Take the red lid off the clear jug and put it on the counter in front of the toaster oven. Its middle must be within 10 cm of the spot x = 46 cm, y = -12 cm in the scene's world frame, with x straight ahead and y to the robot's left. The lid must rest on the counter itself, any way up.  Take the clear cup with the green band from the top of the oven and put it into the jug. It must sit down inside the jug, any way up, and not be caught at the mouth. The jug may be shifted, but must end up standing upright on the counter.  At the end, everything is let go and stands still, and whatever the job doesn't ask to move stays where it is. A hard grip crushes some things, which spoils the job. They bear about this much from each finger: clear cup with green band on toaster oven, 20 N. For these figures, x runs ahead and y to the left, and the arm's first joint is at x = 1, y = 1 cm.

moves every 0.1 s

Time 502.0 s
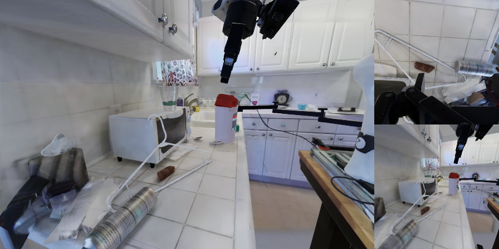C514 R522501347475597493479488403087e655410348

R504500511499503500474
R508499522497506500474
R512499535495509500477
R517497544494512500487
R520496547493513500500
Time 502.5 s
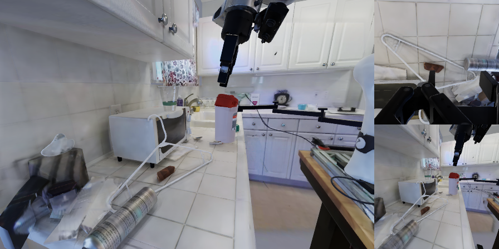C514 R523502357475596492470484406061e655410349

R523495546493512500500
R525494544493512500500
R525494543493511500500
R520495529495507500500
R519495529494507500500
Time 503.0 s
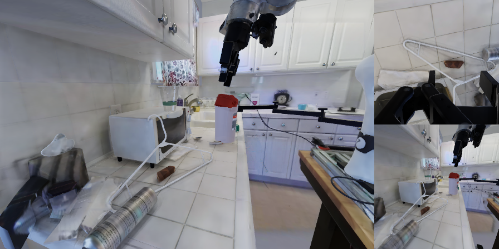C514 R529501373474596490456478413061e659410350

R520496531494508500500
R521496538493510500500
R518496529494507501500
R518496530494507501500
R519495531494508501500
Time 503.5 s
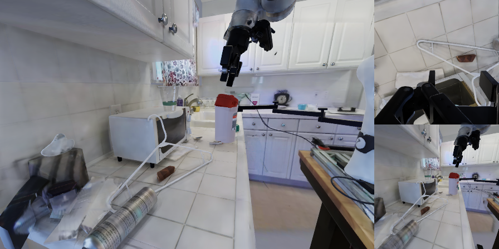C514 R534501387472595487445473421061e660410351

R521495537493509500500
R517495528494507500500
R516494530494507500500
R515492532494508501500
R516492538493510501500
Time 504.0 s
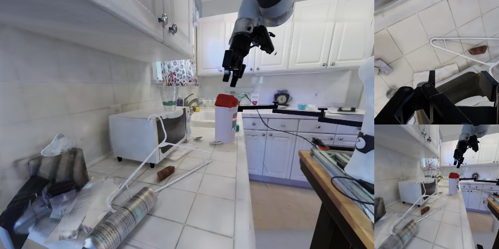C514 R539501399471594485437469429061e660411351

R512493530494507500500
R512494532494507500500
R510494535493508500500
R512495541492509500500
R509496533494507500500
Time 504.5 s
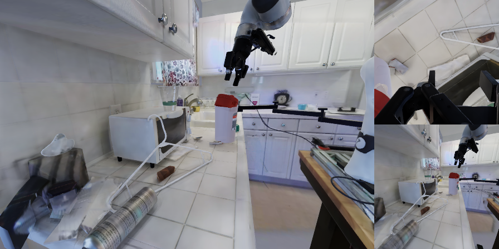C514 R545499413468593483428464441061e659410353

R509496535494507500500
R509496536493508500500
R511495542492509500500
R509496533494507500500
R509496535494507500500
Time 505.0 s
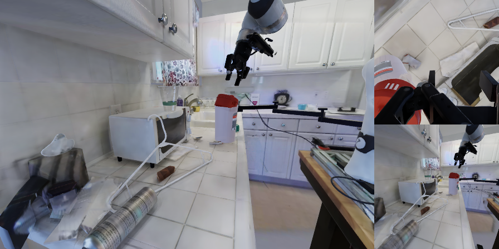C514 R550499425466592481422461452061e656410356

R509496537494507499500
R511496543493509500500
R508496534494507500500
R509498536495506500500
R510500538495505500500
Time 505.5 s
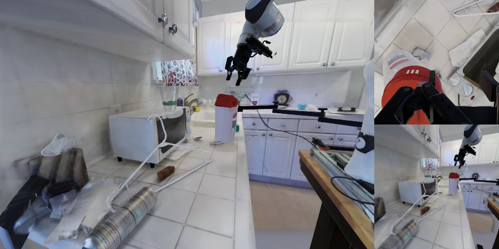C514 R554499439464591480416459464061e650410360

R512500543495505500500
R509500535496503500500
R508502535497501500500
R507502533
R507502533498500500500
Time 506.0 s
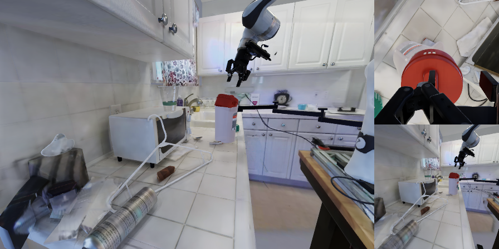C514 R558500450463591479415458469061e644410365

R507502531
R506501527
R504501522
R503500518
R502499515
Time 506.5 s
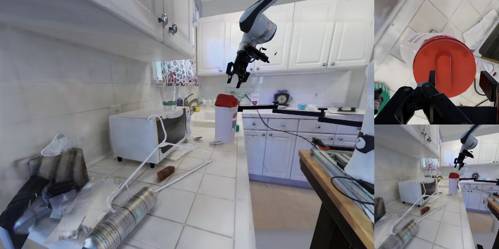C514 R561502459464591480414459470061e639411369

R502499514
R503499513
R503499513
R503499512
R502498509
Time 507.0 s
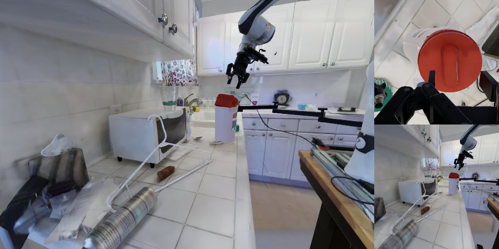C514 R562503463464591479414459470061e636412371

R501497507
R500497504
R500496503
R500496503
R500496503
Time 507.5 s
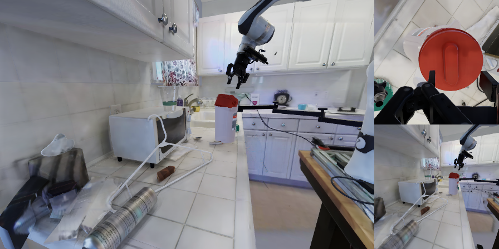C514 R562502464464591479414458470061e635412372

R500497503
R500499502
hold
hold
hold
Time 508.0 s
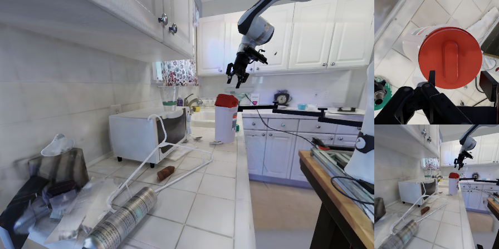C514 R562502465463590478415458470061e635412373

hold
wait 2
R497507499499497500500
R493514499500494500500
R489524499500492500500
R487530499500491499500
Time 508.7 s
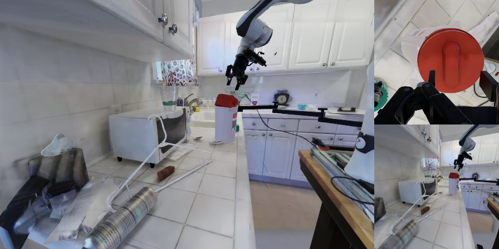C514 R561504464463590476416457466061e633413374

R486530498500493499500
R486528497501495499500
R488523497501497499500
R489518498
R491513500
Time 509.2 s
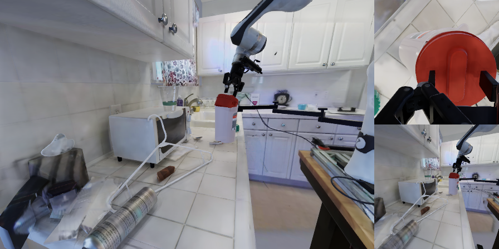C514 R558514462467590471418457461061e627415377

R492510500
R494507501503501501460
R495505501503501501460
R496503500503501501460
R497503500503501500460
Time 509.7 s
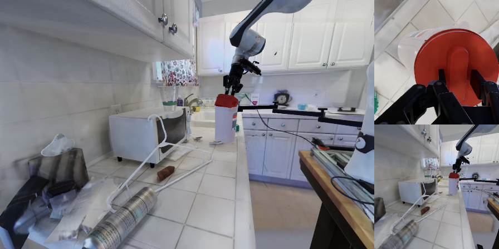C514 R557516462466590472419457461034e626416378

R497503499502501500461
R498503498502500500471
R499503497501500500475
R499503497501500500475
R500503497501500500475
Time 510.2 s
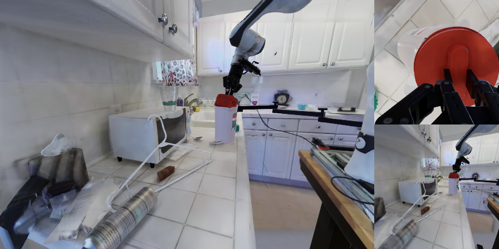C514 R556516463466590473419457460025e626416378

R500503497
R500503497
R500503497
R500503497
R502499497
R504494497
R506484498
R509473499
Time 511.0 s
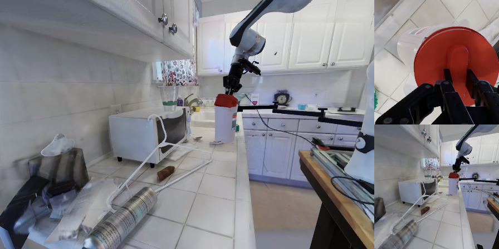C514 R556515463465590474419457460025e627415377

R509458502
R510446504
R510454503
R511468502498501497490
R512483501498501496490
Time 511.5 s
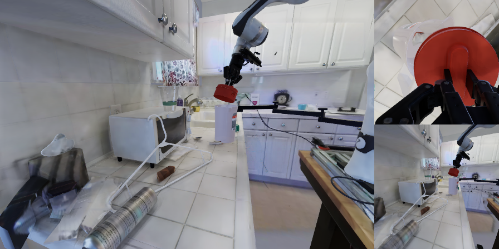C514 R555503464463589475421455459025e630414375

R512492500498501496490
R511494500498501495490
R511494500498501496490
R508494501498501497490
R505494501
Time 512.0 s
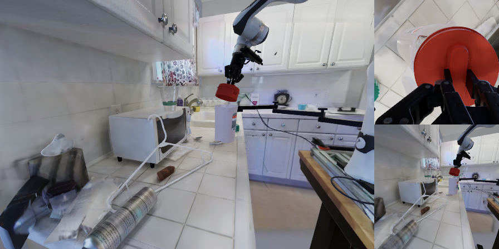C514 R558502463465590474419457460025e631414375

R503496501
hold
hold
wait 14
R495500489502501498490
R492500478504502495490
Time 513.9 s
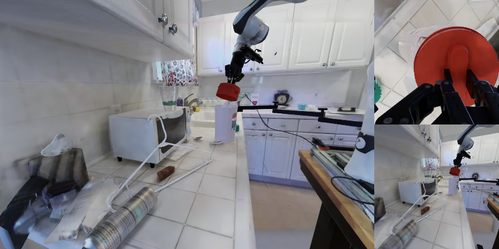C514 R558502463467591473418459461025e631414375

R488500465506503493490
R485498455507504492490
R485496449508504493490
R492496461506504496490
R494496461506504496490
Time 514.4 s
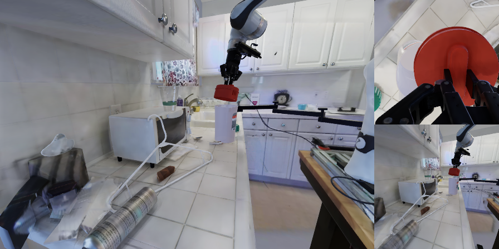C514 R551502449478595480413471460025e636411368

R496498461507504495490
R494499456508505494490
R494499464507504496490
R493500462507504496490
R493502462507504495490
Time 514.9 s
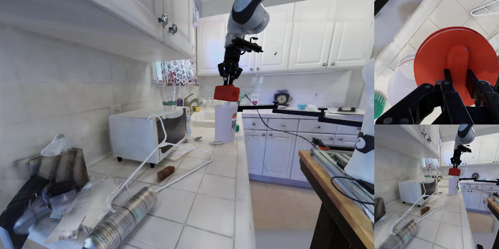C514 R548502436486598487409482462025e641410362

R492504458507504494490
R493503467506503496490
R493510468506503496490
R494517469506504496490
R494524466507504495490
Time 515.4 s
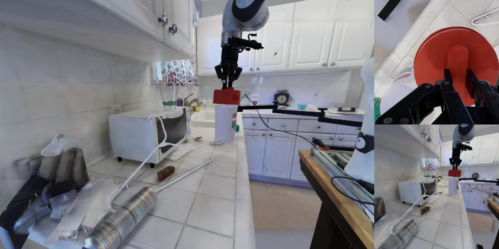C514 R544505423494600494407493464025e643410359

R496519474506503497490
R497525479505502498490
R498531485504502499490
R498540487504502498490
R498533490503502499490
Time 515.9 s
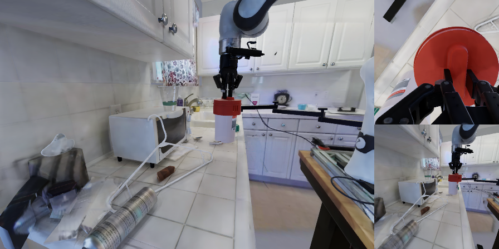C514 R543516415499600498406498466025e641410358

R498537494
R498540498
R499545500
R500536500
R500538500
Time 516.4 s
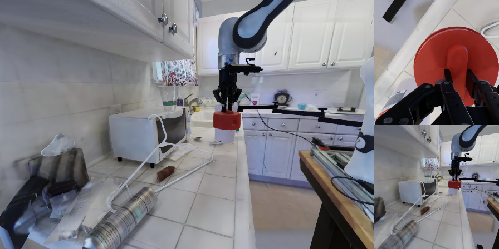C514 R542530414500600499406500466025e635410361

R499539500
R498545499
R499536499
R498538498
R498537498
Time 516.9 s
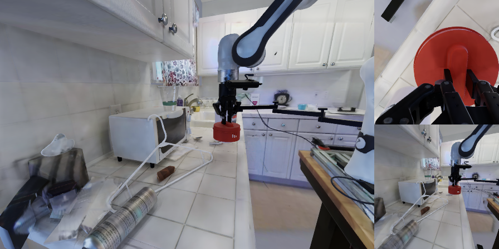C514 R543543414501600500406501466025e628412363

R497537498
R498533497
R497529497
R497524497
R497520497
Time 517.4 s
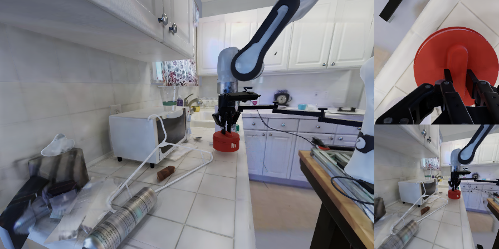C514 R543555414501600501406501466024e620415367

R497514497
R498512497
R498510497
R498510497
R499510497
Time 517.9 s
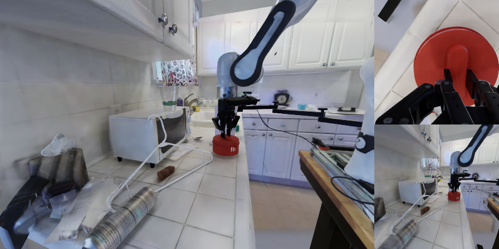C514 R542559414501600501406501467024e617416368

R499510497
R499510497
R499507498499500502520
R499505498499499502520
R499503498499499502520
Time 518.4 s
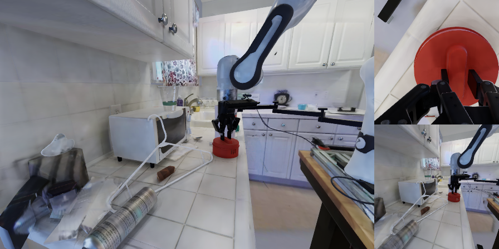C514 R543562414501600501406501467037e615417369

R498501498499499502512
R498501498
R498501498
R499501498
R500502498
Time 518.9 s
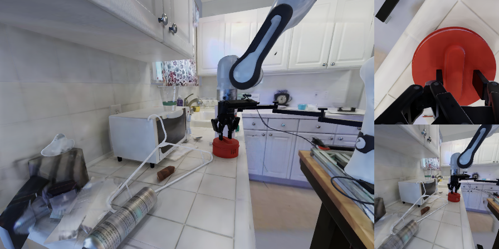C514 R542562414500600500406500467045e615417369

R501502499
hold
hold
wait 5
R500488500
R500477500
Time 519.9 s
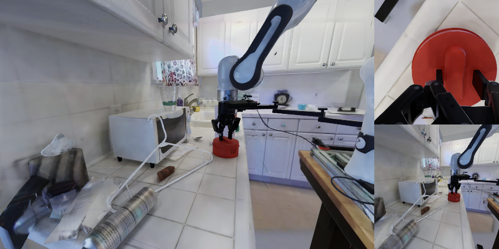C514 R542562414499600500406499466045e616417368

R498455501501501501500
R497436501501501501500
R491423503503502503500
R487417506505503505500
R484419508507504506500
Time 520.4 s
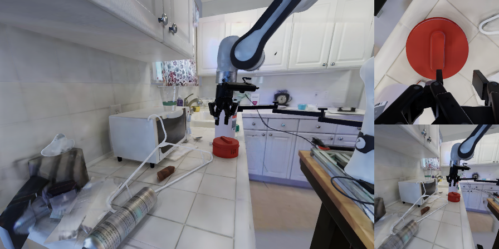C514 R536541415492600502406493466045e627412364

R483423508508504506500
R481426509508505506500
R480427509508505506500
R479428510508505506500
R479428511508506506500
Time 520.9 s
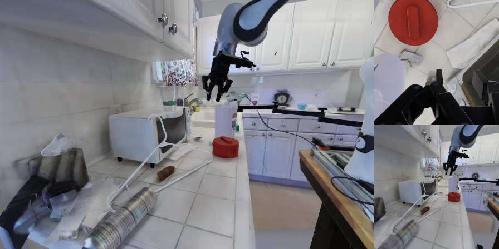C514 R527517417480597510407484468045e637410359

R473431513508506507500
R468435514508506507500
R463451515507506505490
R461467515506505503490
R459480515506505502492
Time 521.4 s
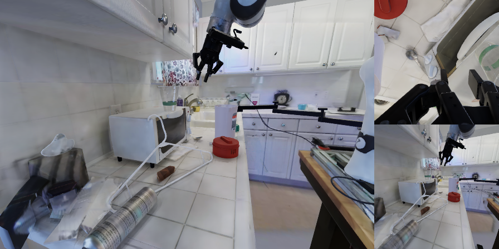C514 R514495420468593519408475469034e640410357

R456493517505505500500
R456500517504505500500
R458504517504504500500
R463504516504504500500
R470503515503504500500
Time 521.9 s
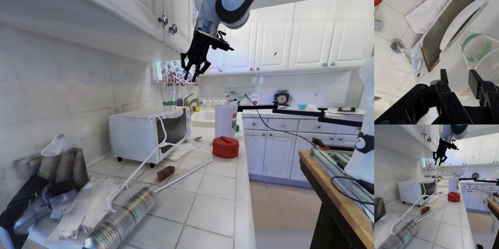C514 R501494423467592522408474470034e629411361

R475501513503503500500
R479499512503503500500
R482499511503503500500
R484499510503503500500
R485499509503503500500
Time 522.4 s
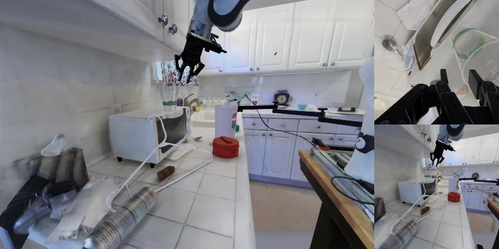C514 R494496424466591523408473470034e623413363

R486499509503503500500
R487499509503503500500
R490499509503503500500
R492499508502504499500
R495498507502503499500
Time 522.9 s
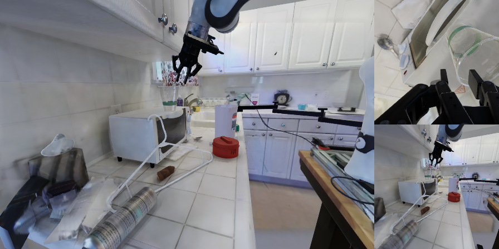C514 R491496425465591523409472471034e621414364

R496498507502503499500
R497498507502503499500
R497498507502503499500
R498498506502503499500
R499499504
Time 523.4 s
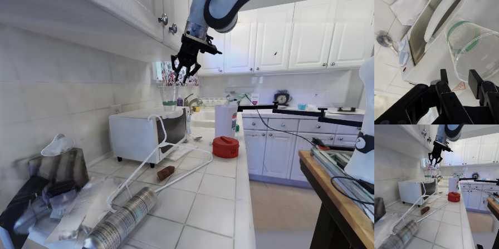C514 R490495427465590526408472472034e620414364

hold
hold
R502500499
R502500499
hold
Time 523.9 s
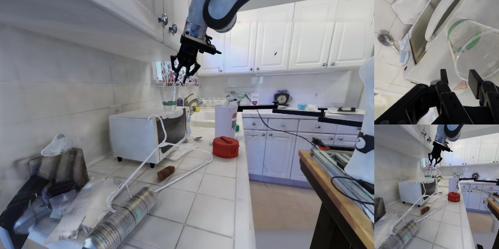C514 R490496427466590526407473473034e619415364

hold
R500504499
R498509499
R497513499
R496516499
R496512500
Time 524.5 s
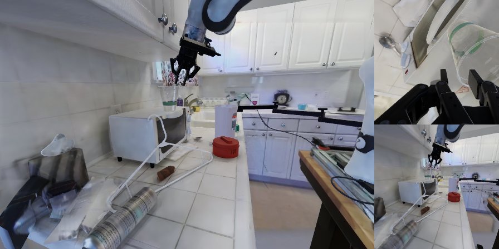C514 R490498426468591526407475473034e618415365

R495511500
R494509500
R494509501
R494510500
R494511501
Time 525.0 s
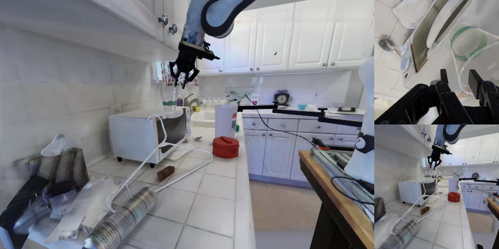C514 R489502426469591526407475473034e616416365

R494511500
R495508500
R496505500
R497503500
R498501501
